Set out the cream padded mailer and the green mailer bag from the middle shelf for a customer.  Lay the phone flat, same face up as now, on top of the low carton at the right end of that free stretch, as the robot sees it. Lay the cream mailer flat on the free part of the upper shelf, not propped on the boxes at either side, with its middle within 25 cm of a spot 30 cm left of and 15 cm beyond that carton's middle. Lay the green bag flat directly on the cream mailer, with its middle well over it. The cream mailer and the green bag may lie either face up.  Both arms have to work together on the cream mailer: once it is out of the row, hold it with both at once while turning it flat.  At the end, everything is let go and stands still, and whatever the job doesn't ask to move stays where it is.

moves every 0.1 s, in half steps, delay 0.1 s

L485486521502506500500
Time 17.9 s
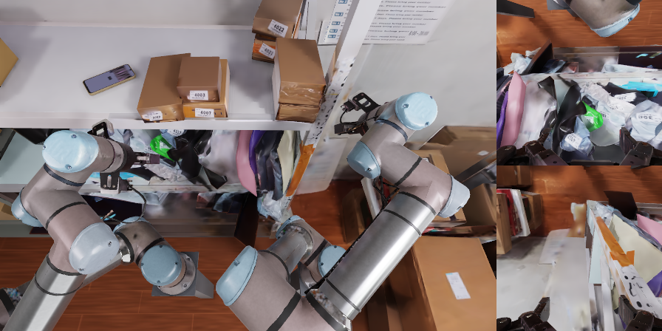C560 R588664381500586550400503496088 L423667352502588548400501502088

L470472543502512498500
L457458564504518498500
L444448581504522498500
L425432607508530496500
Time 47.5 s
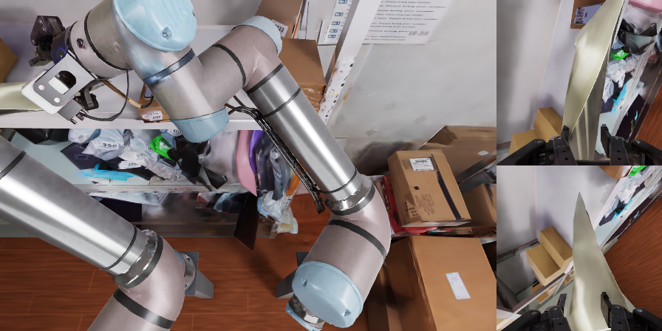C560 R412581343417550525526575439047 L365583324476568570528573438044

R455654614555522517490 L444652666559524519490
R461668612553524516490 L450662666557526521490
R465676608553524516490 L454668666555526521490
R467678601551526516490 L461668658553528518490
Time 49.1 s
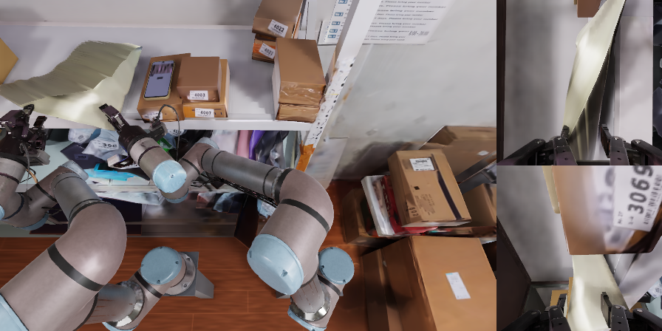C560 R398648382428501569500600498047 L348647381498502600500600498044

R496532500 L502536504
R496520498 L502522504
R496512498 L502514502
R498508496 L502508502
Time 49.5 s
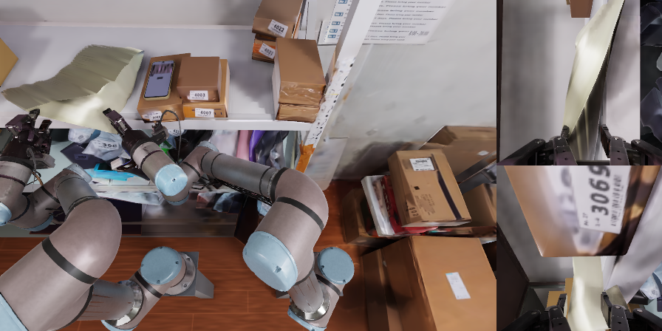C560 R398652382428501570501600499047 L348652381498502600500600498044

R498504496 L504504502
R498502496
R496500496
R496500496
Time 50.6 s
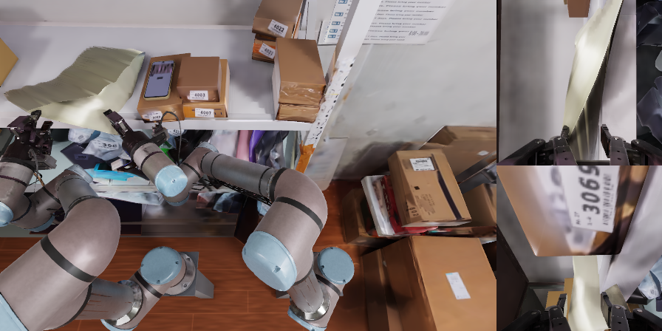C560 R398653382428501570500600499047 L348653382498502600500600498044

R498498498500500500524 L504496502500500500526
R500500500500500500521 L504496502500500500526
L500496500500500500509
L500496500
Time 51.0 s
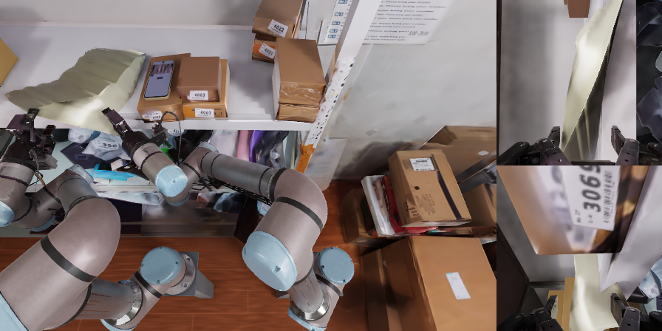C560 R398653382428501569500600499071 L348653382498502600500600498070

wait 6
R515498469 L501500476
R531498435 L500500452
R550498406 L501500430
R565498389 L502502416
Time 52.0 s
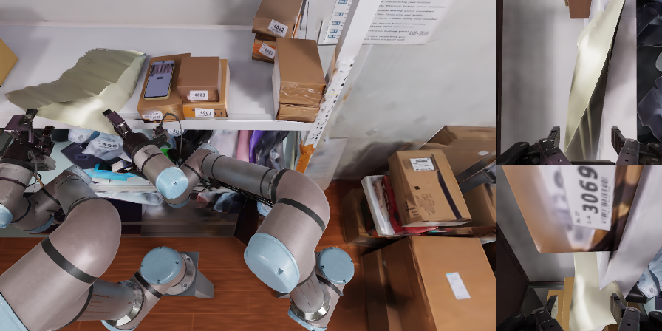C560 R400653379428501570500600499070 L348653379498501600500600499070

R603496397 L506510412492498500500
R636496410 L508518412484498501500
R669494438 L511530432472496503500
R694492461 L514540451462496504500
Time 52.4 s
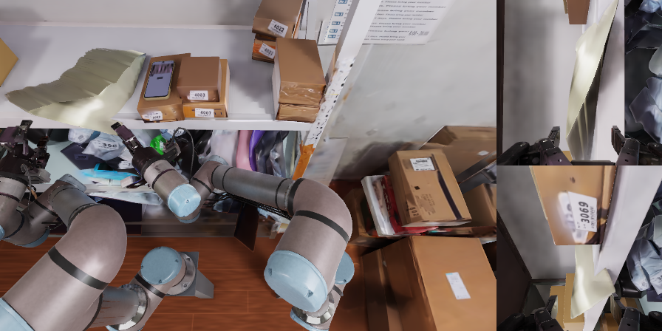C560 R411652367428501570500600499070 L349653369498504600500600496070

R709492480 L516548465454496504500
R717492488 L517554475450494504500
R721492492 L519558479448494506500
R723494494 L519560483448494506500
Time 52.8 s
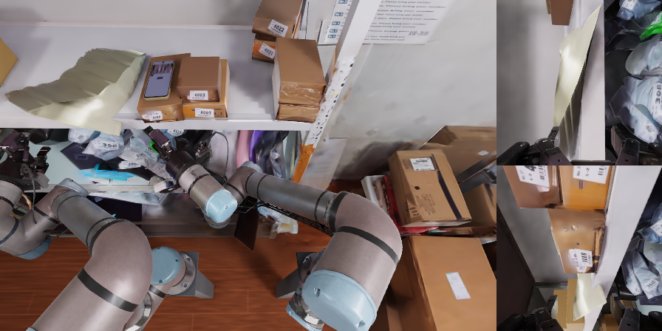C560 R435651364428501570500600499070 L350658364495521598498598479070

R722494496 L519560483448494506500
R720496496 L519558483448494506500
R666498494 L515544487460496504500
R610500493 L510530490472498503500
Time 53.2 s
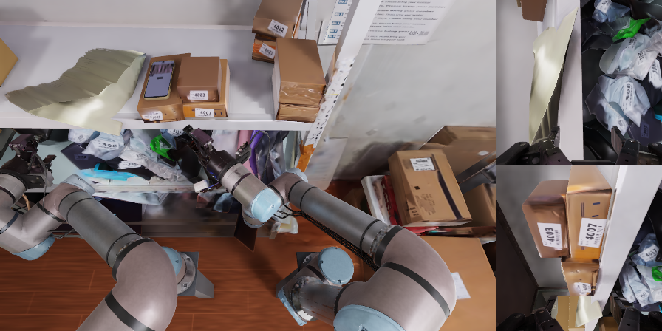C560 R462649365428501570500600499070 L352665363492541591497591458070

R560502493 L506518494484500501500
R528504495 L504510496492500502500
R514502497 L502506498
R506502498
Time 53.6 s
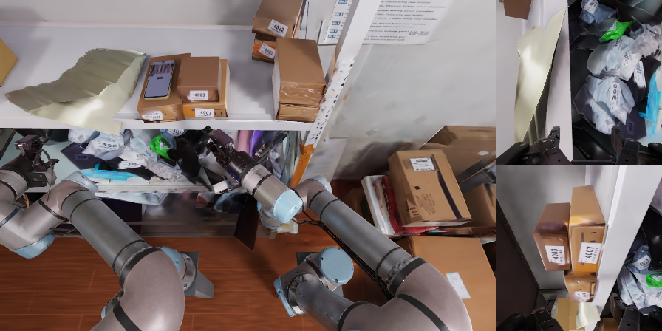C560 R473649364428501570500600499070 L353667362491549587497587450070

hold
hold
hold
hold
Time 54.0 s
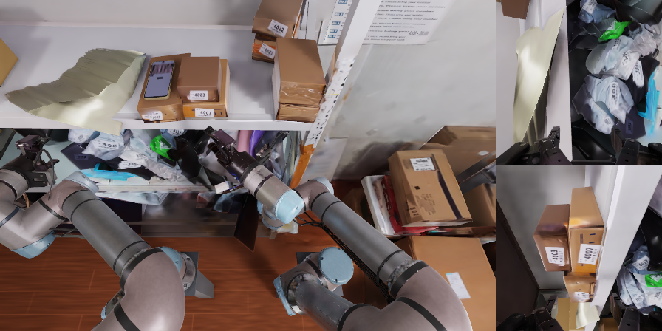C560 R473650364428501570500600499070 L353667362491550586496586450070

L518520505495516518480
L535540512492532536480
L551558516488548551480
L563570519485558563490
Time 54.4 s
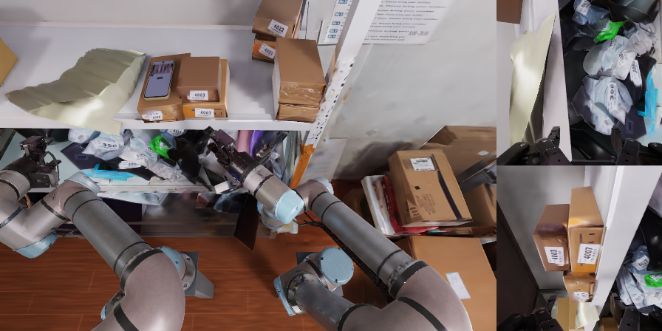C560 R473650364428501570500600499070 L355670362493551586488585449065

L569578521485562567491
L571580521483566571500
L571582521483566573500
L573582521483568573500
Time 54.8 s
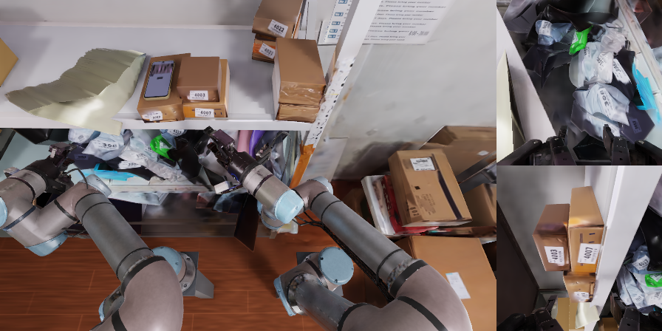C560 R473650364428501570500600499070 L363679365499555583453573451050

L573584521483568573500
L573584519483568573500
L575584522485568573500
L575586524485568573500
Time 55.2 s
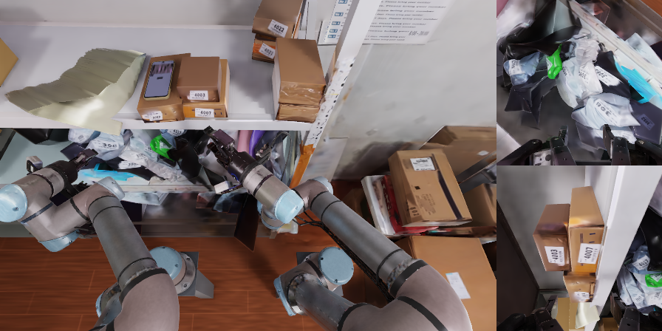C560 R473650364428501570500600499070 L372689367504562578421550464050

L588586538491560566500
L602588553497552558500
L611580567506538542500
L617574578513528529500
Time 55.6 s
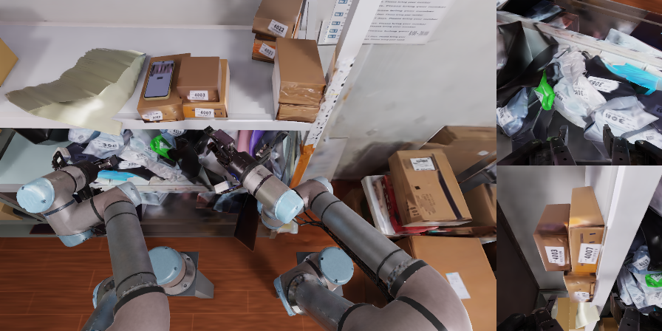C560 R473649364428501570500600499070 L382700372506567574404524485050

L618564584519516515500
L620558588524508505500
L620556590526504499500
L620554592528502495500
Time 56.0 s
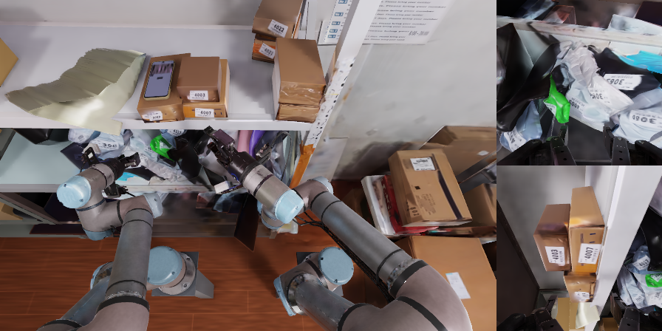C560 R473649364428501570500600499070 L396708382506562578401516495050

L591540568522500495500
L562526545514500497500
L537514524508500496500
L517506513
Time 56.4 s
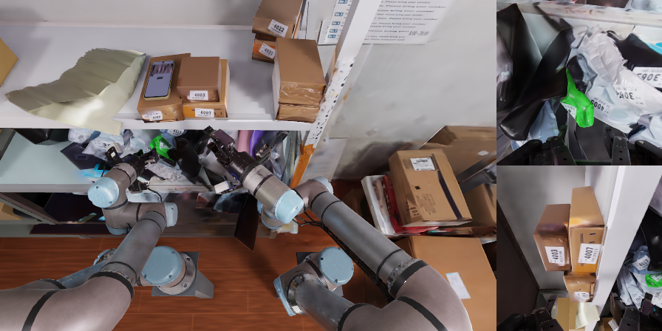C560 R473649364428501570500600499070 L408713391508555583402518498050

L508502506
L504500504
hold
hold
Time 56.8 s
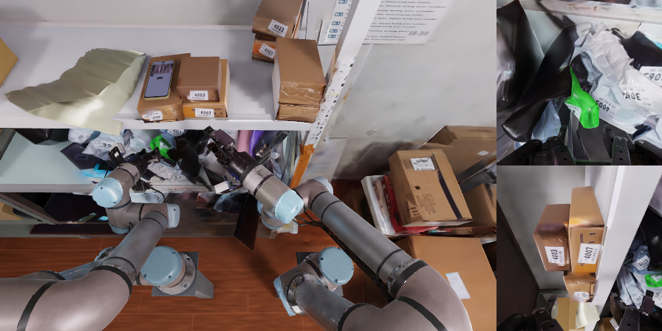C560 R473650364428501570500600499070 L409714392508554584402518498050

hold
hold
L501518526
L503536554
L507546570
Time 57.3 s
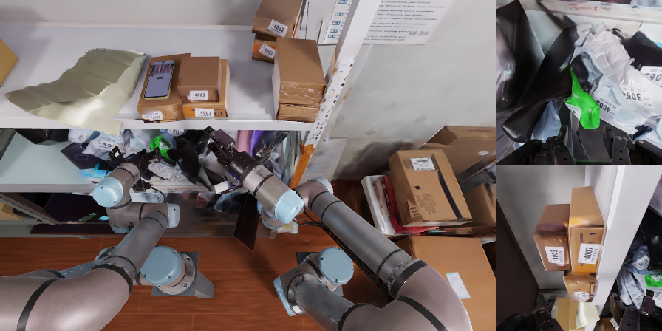C560 R473650364428501570500600499070 L410715393508554584402519498050

L508552578
L507548572
L507542564
L504528544500500500460
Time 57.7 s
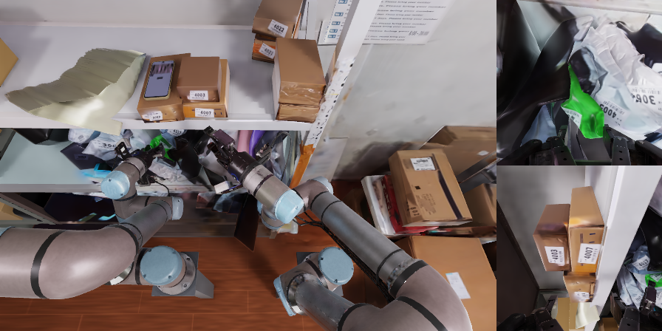C560 R473650364428501570500600499070 L410720401508554584402519498050

L503518528500500500460
L501510516500500500460
L502504508
L502502504500500500461
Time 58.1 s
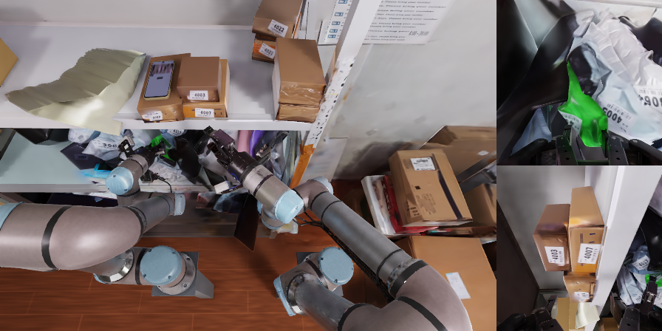C560 R473650364428501570500600499070 L411723406508554584402519498032

L500500502500500500476
L500500502500500500487
L500500500500500500489
L500500500500500500490
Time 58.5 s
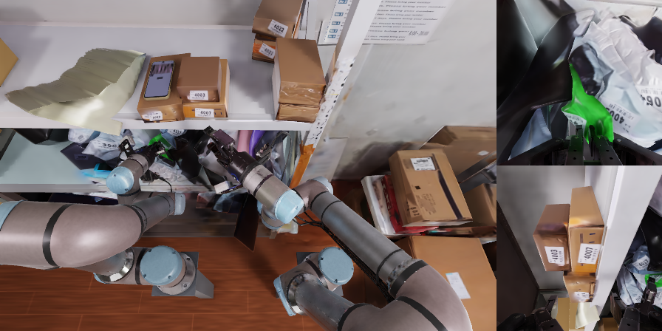C560 R473650364428501570500600499070 L411723406508554584402519498010

L500500500500500500491
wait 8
L495476476496502500491
L492450454490502502491
L489428425486502501491
L486412405482504501491
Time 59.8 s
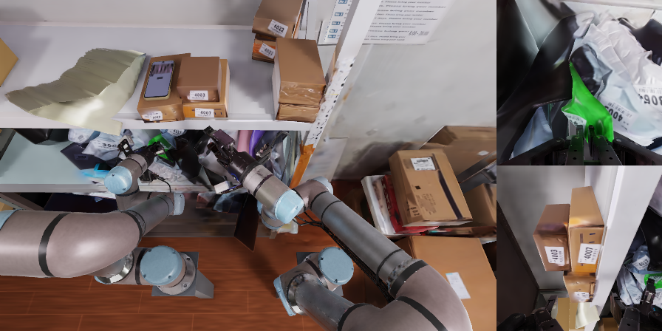C560 R473650364428501570500600499070 L410721404509555583402519498009

L485406383480504499491
L484404367478504499491
L483402349478506499491
L484400337478506499491
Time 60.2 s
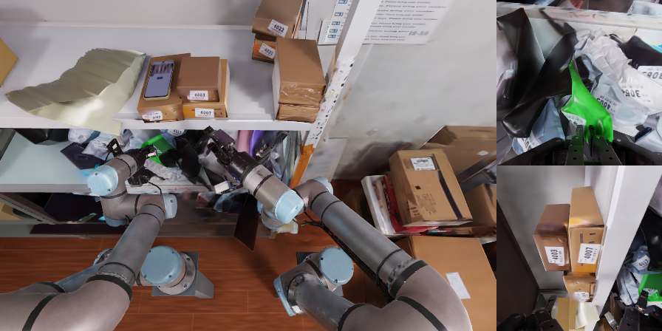C560 R473650364428501570500600499070 L409710391510562578402518498009

L482398319476508499491
L481394307476508499491
L476388293476512501491
L472380280476514501491
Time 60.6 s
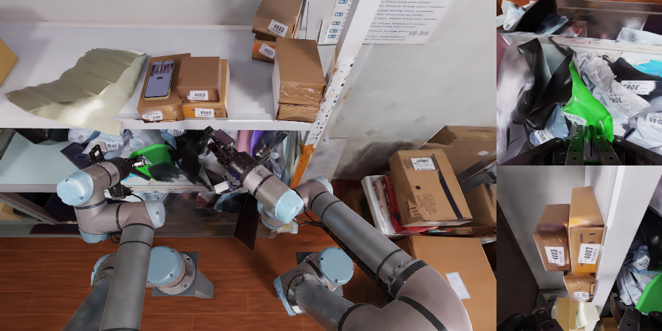C560 R473650364428501570500600499070 L406698371512569571402518499009

L460368274476512503491
L453358272478508503491
L434348281482492503491
L422338290486478505491
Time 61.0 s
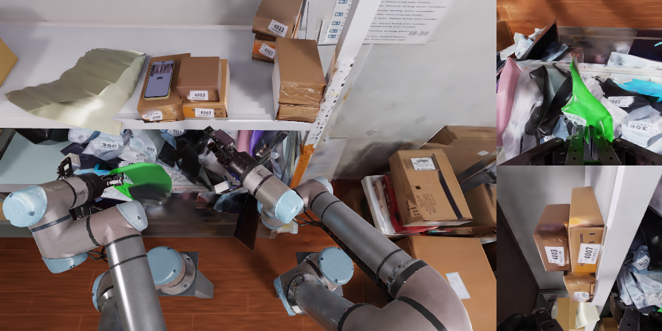C560 R473650364428501570500600499070 L400683344514577562401517501009

L409330314490456506491
L400324331492440506491
L401314357496426502491
L404306377500420500491
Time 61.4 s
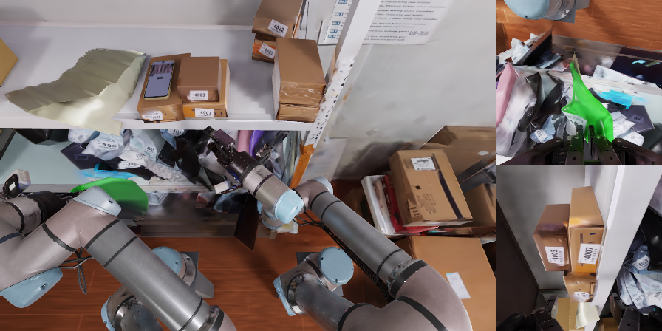C560 R473650364428501570500600499070 L389663321503580560402514486009

L415288398506418496491
L426270414510418492491
L443252431519420487491
L455240442525424485491
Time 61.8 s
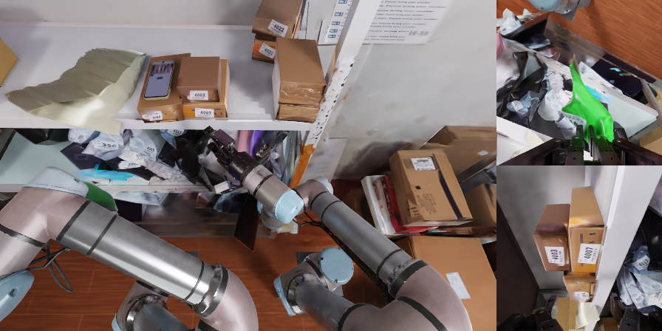C560 R473650364428501570500600499070 L378638308484579559413516454009

L464234456533428482491
L470230467541430482491
L469242481547432480491
L464256492551434480491
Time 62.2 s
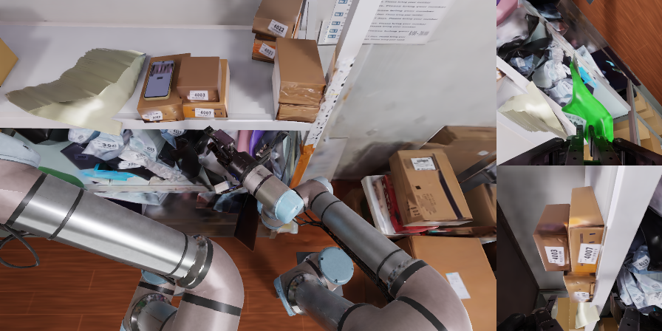C560 R473650364428501570500600499070 L373605303470573561432529432009

L461292514555438479491
L456326532559442477491
L459388564563450475491
L462440590569456473491
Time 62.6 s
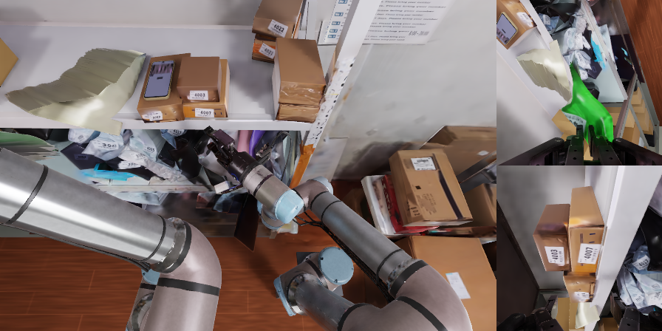C560 R473650364428501570500600499070 L369579304459562567455550426009

L468512627572470469491
L475570651576478467491
L478622671574492465491
L482658681574502465491
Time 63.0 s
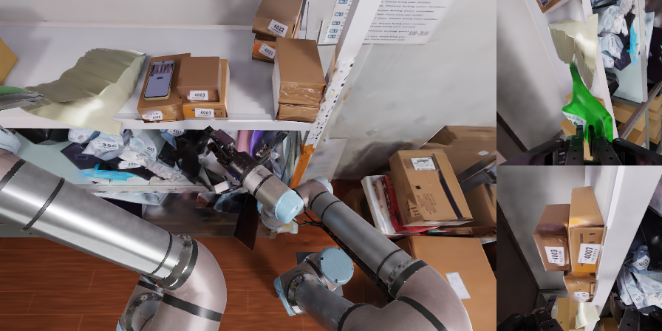C560 R473650364428501570500600499070 L363578317455547576473574438009

L477682683568514465491
L476696681564522465491
L466702675558534465491
L460702668552542466491
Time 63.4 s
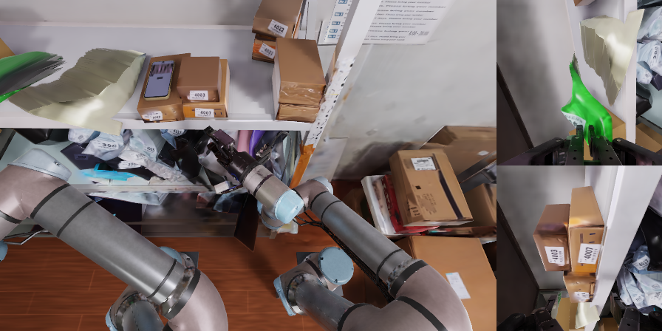C560 R473650364428501570500600499070 L359598340463528588483592464009

L451694652543548470491
L448682636535552474491
L445664614527552479491
L443650597521552483491
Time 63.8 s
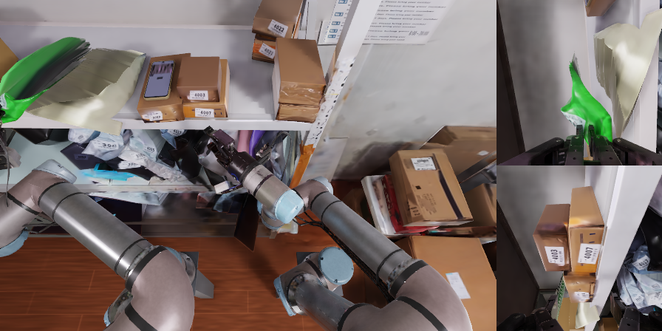C560 R473650364428501570500600499070 L353620360483513598491598485009

L447628574515546487491
L451612558508542490491
L466590536506530494491
L477574521502520498491
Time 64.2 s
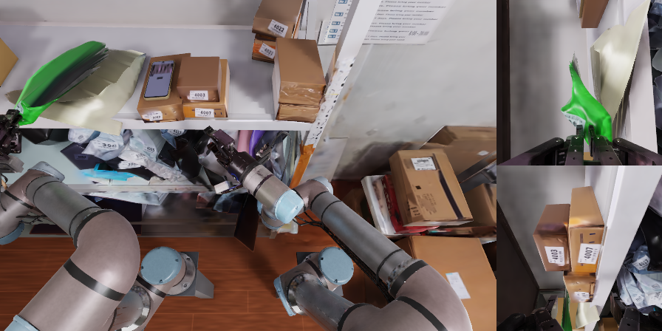C560 R473650364428501570500600499070 L346636370504507600495600493009

L488552509502510500491
L494532504
L498518502
L500510500
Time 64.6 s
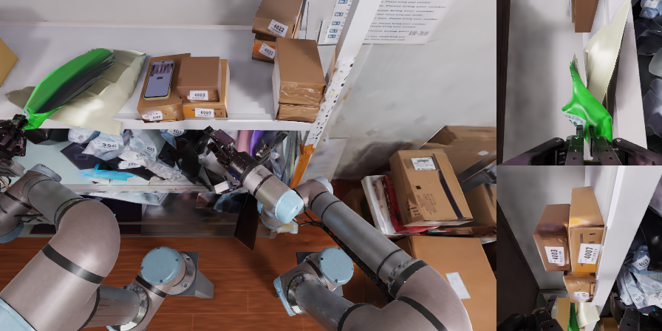C560 R473650364428501570500600499070 L344643372510506599495600495009

L500506500
hold
hold
hold
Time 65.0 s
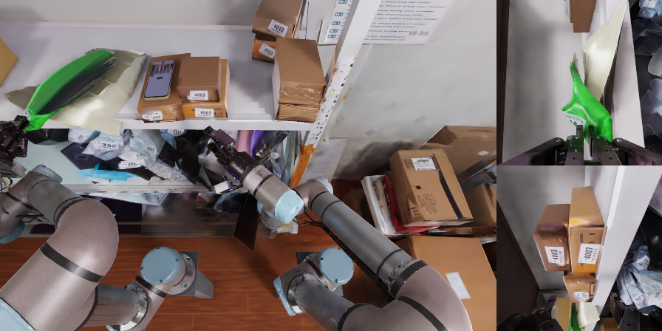C560 R473650364428501570500600499070 L344644372510506599495600495009

hold
hold
L500498500500500498531
L500498500500500498531
L500498500500500500531
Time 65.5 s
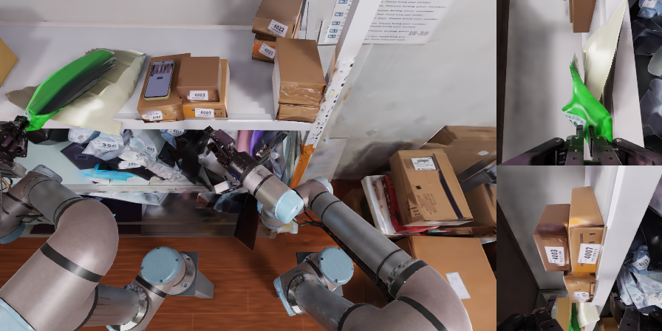C560 R473650364428501570500600499070 L344645372510506599495600495009

L500498500500500500531
L500498500500500500524
L500498500500500500508
hold
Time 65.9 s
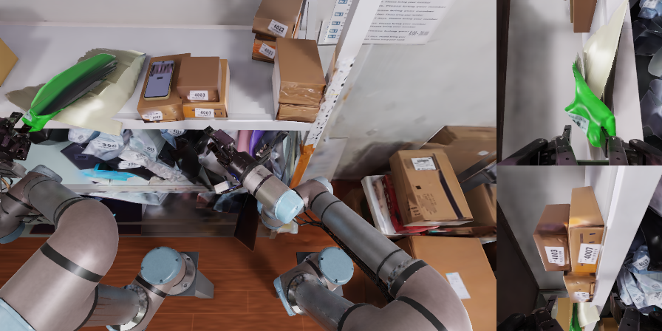C560 R473650364428501570500600499070 L344644372510506599496600495040

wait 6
L495500470500492500500
L493498440500482500500
L488496413500474500500
L487496395500466500500
L485494385500464500500
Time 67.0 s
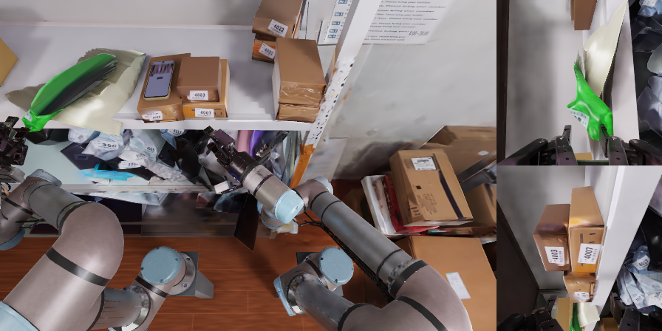C560 R473650364428501570500600499070 L343644366504506600496600495040

L486496381500462500500
L488496407500470500500
L491500438500480500500
L496500464500488500500
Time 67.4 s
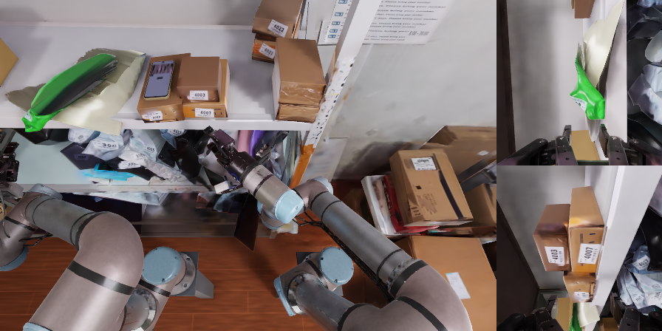C560 R473650364428501570500600499070 L342643353490505599496600494040

L497502482
L498502492
L498502496
hold
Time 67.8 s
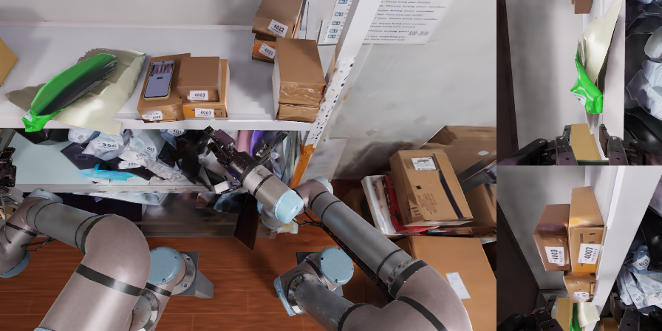C560 R473650364428501570500600499070 L341643349486505599497600494040

hold
hold
hold
hold
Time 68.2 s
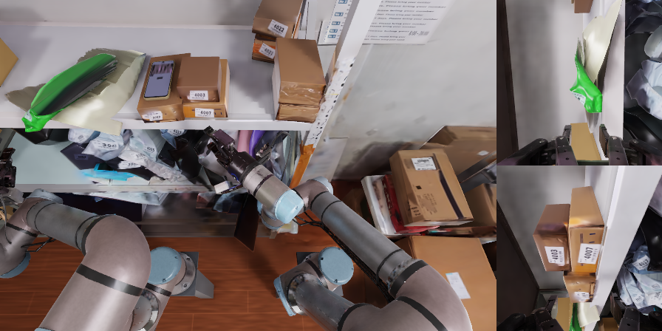C560 R473650364428501570500600499070 L341643349486505599497600494040

hold
hold
hold
hold
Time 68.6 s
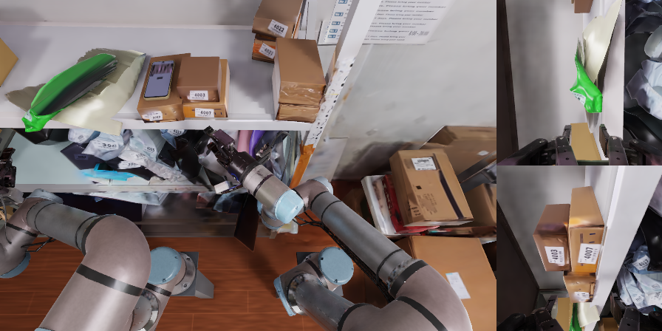C560 R473650364428501570500600499070 L341643349486505599497600494040

hold
hold
hold
hold
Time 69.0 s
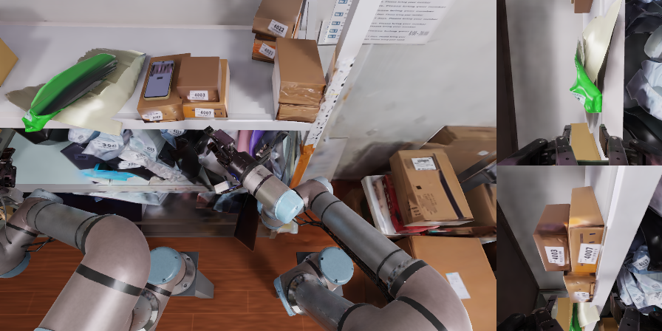C560 R473650364428501570500600499070 L341643349486506599497600494040

done
